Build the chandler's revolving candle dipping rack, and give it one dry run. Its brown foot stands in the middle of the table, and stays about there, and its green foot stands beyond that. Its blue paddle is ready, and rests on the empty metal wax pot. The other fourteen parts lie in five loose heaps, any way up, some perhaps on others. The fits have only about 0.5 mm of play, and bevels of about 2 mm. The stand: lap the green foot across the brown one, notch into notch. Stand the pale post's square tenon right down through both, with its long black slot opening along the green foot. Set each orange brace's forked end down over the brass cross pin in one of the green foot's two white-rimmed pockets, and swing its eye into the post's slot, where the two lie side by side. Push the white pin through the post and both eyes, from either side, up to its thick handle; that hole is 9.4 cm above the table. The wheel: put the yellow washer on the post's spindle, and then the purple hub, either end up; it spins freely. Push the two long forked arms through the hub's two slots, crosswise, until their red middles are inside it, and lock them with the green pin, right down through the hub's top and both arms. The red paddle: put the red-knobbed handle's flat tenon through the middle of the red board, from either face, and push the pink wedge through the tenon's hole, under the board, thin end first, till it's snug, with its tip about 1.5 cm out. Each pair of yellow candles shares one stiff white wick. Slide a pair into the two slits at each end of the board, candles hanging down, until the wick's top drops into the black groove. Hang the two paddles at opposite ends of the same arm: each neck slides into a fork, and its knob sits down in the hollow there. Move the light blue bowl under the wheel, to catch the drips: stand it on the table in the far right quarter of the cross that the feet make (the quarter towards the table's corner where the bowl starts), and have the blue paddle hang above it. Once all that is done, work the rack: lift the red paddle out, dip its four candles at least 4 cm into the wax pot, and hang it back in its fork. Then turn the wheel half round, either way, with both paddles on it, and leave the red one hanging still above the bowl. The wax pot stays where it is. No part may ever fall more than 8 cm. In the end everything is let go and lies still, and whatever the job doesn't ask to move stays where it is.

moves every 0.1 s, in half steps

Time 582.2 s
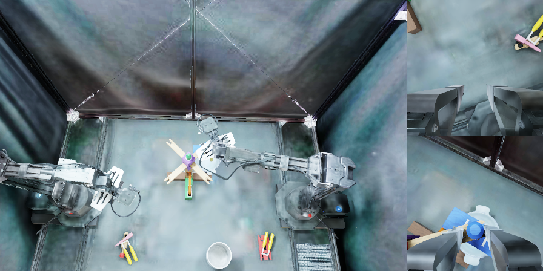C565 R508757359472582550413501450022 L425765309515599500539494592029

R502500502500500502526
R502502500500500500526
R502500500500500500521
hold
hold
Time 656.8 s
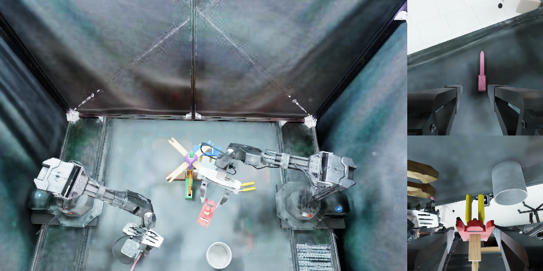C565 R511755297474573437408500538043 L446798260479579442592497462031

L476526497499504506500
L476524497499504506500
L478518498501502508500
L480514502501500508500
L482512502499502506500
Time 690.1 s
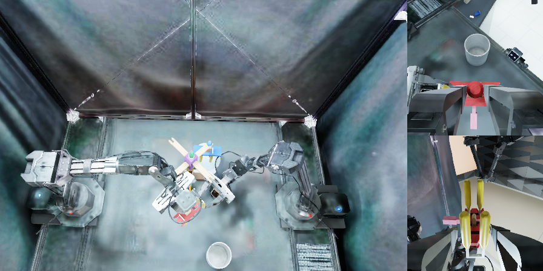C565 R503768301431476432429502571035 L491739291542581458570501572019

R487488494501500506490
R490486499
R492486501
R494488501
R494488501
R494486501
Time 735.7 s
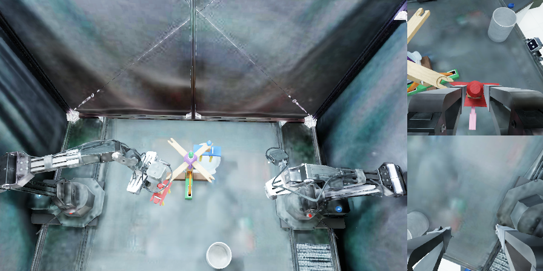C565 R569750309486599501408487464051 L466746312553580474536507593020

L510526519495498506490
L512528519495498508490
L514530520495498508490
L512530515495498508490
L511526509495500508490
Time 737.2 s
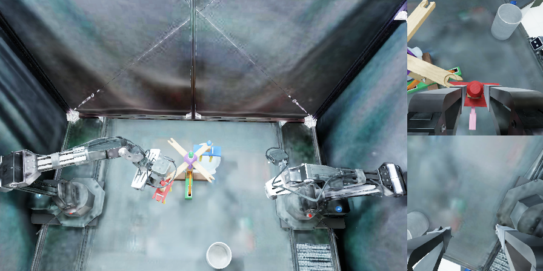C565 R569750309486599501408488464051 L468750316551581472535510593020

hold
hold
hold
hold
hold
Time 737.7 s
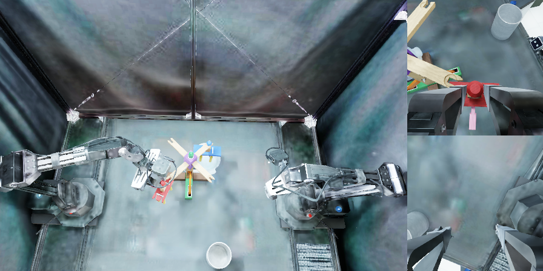C565 R569750309486599501408488464051 L468750316551581472535510593020

hold
hold
hold
hold
hold
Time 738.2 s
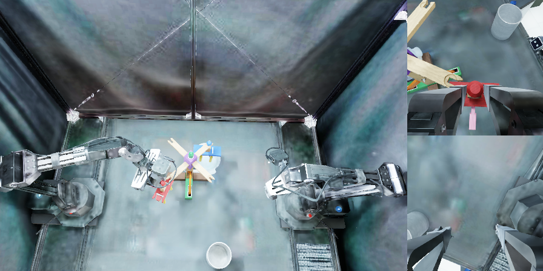C565 R569750309486599501408488464051 L468750316551581472535510593020

hold
hold
hold
hold
hold
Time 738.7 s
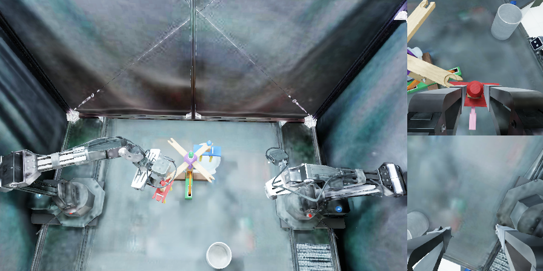C565 R569750309486599501408488464051 L468750316551581472535510593020

hold
hold
hold
hold
hold
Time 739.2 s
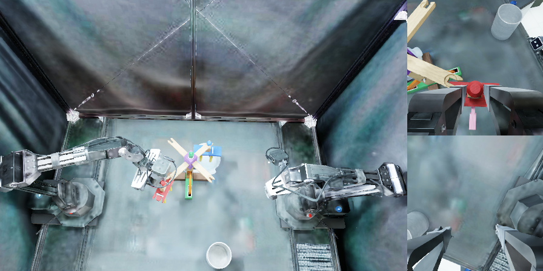C565 R569750309486599501408488464051 L468750316551581472535510593020

hold
hold
hold
hold
hold
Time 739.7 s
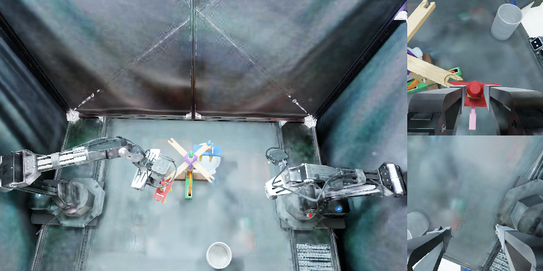C565 R569750309486599501408487464051 L468750316551581472535510593020

hold
L504500504
L507502511
L509504513
L507506511
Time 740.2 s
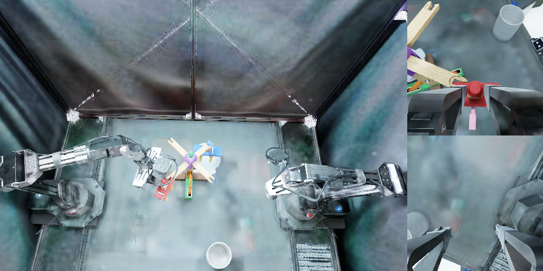C565 R569750309486599501408487464051 L469750317552581473535509593020

L504504504
hold
hold
hold
hold
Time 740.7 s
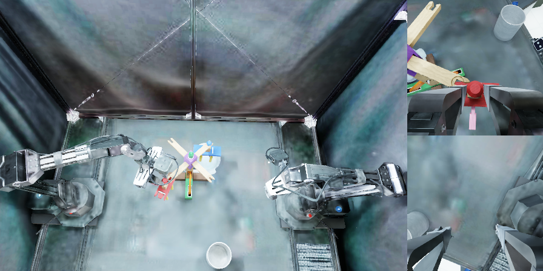C565 R569750309486599501408487464051 L470750318552581472535510593020

L500504498
hold
hold
hold
hold
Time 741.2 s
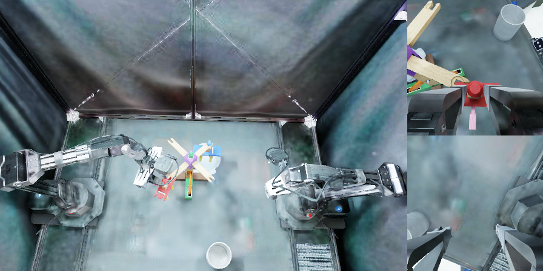C565 R569750309486599501408487464051 L470750318551581472535510593020

hold
hold
hold
hold
hold
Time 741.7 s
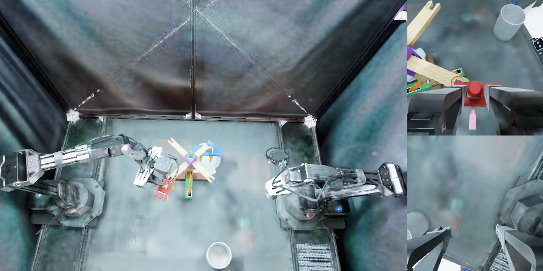C565 R569750309486599501408487464051 L470750318551581472535510593020

hold
hold
hold
hold
hold
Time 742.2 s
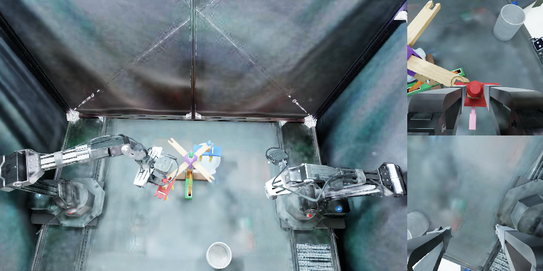C565 R569750309486599501408487464052 L470750318551581472535510593020

hold
hold
hold
hold
hold
hold
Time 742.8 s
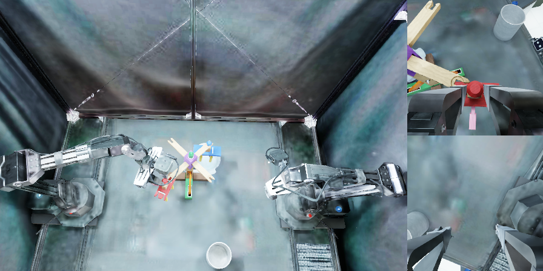C565 R569750309486599501408487464052 L470750318551581472535510593020

hold
hold
hold
hold
hold
hold
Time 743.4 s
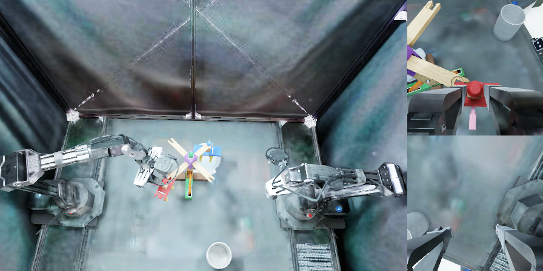C565 R569750309486599501408487464052 L470750318551581472535510593020

L502500502
L506500505
L507500507
L509502511
L509500513
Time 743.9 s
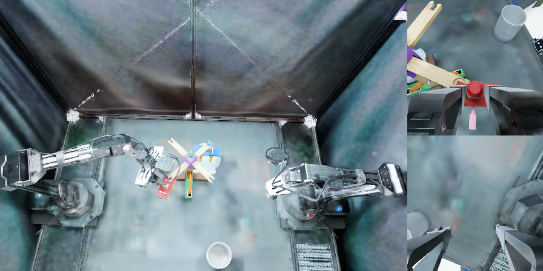C565 R569750309486599501408487464052 L471751318551581472535510593020

L508500515
L510500515
L511502513
L511502513
L510500515
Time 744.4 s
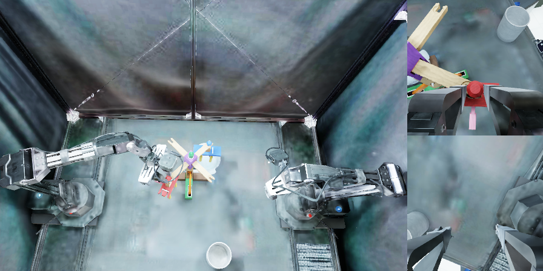C565 R569750309486599501408487464052 L473751320551581472535510593020

L510500515
L510500515
L507504509
L502510504
L500514502
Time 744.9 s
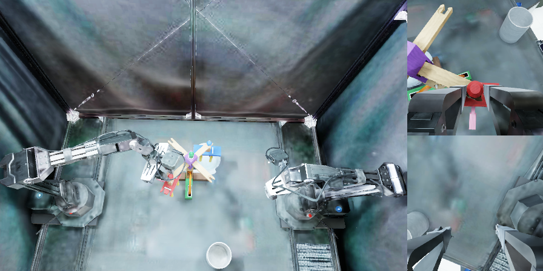C565 R569750309486599501408487464052 L475752322552581472535510593020

L496518502
L492524499500500504490
L492522499
L496512502
L498504504502500500490
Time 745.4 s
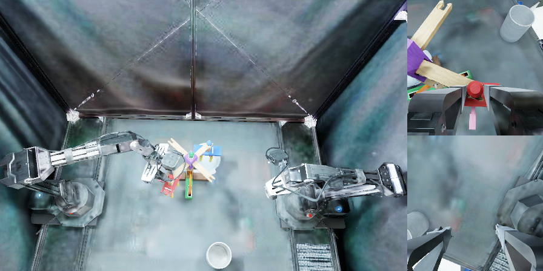C565 R569750309486599501408487464052 L475754322551581472535510593020

L500500504
hold
hold
hold
hold
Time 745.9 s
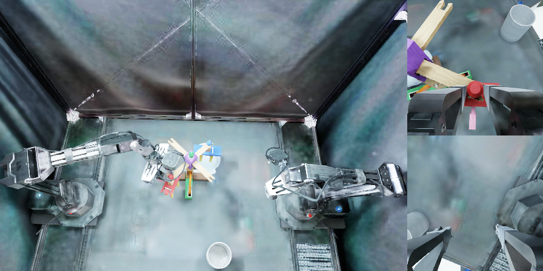C565 R569750309486599501408487464052 L475754323551581472535510593020

L500500502500500500528
L498500502500500500528
L498500500500500500522
hold
hold
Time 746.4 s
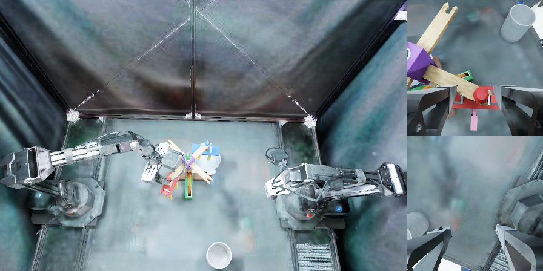C565 R569750309486599501408487464052 L475754323551581473534510593046

hold
hold
hold
hold
hold
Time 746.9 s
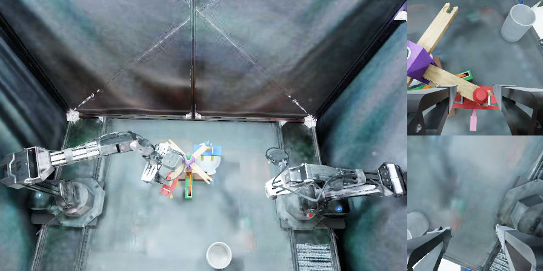C565 R569750309486599501408487464052 L475754323551581473534510593046

hold
hold
hold
hold
hold
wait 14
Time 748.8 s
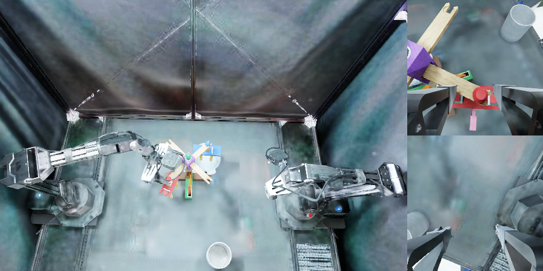C565 R569750309486599501408487464052 L475754323552581473534510593046

hold
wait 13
L494490503
L487478509
L480454516502502500500
L481434522
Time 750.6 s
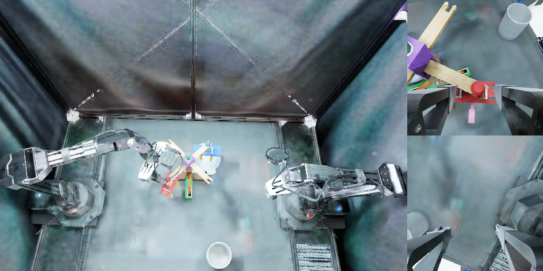C565 R569750309486599501408487464052 L472750323550582472536511593046

L500414520511508505500
L518400518521514510500
L547418513526520517500
L567438510530522521500
L580470509532522522500
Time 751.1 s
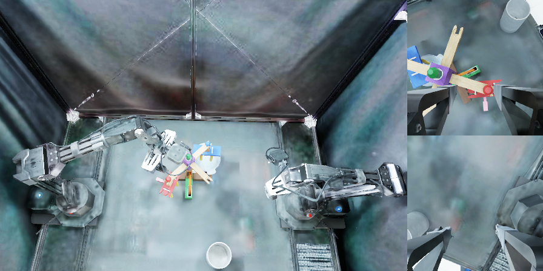C565 R569750309486599501408487464052 L479733327538591480547499588046

L586490508530522521500
L564500507523514515500
L559518509521514514496
L563528511525518515500
L552528506521516512500
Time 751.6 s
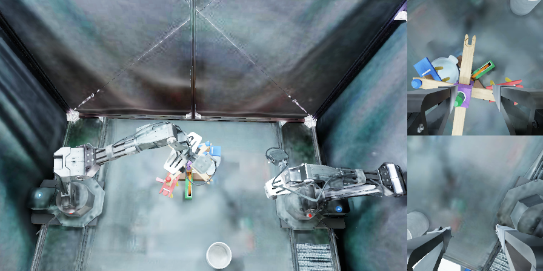C565 R569750309486599501408487464052 L493736329523597493560492580043

L540538500517512510500
L530540501515510508500
L526542505515508508500
L524534503511508505500
L520524502510506501500
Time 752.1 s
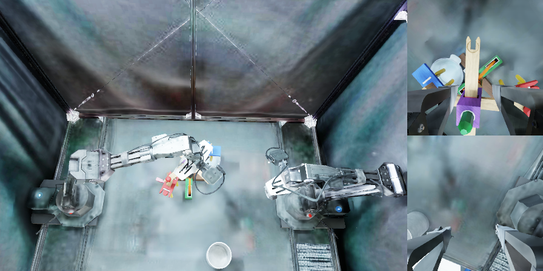C565 R569750309486599501408487464052 L498745329515599500566489574043

L514520504508504501500
L510516501
L506520501
L504520498502502500500
L506520499504504500500
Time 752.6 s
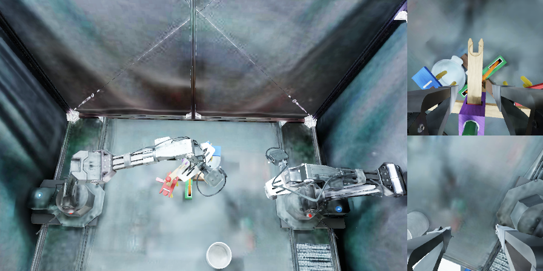C565 R569750309486599501408487464052 L500749330515599502567488573043

L504518498
L504514496
L502508498
hold
hold
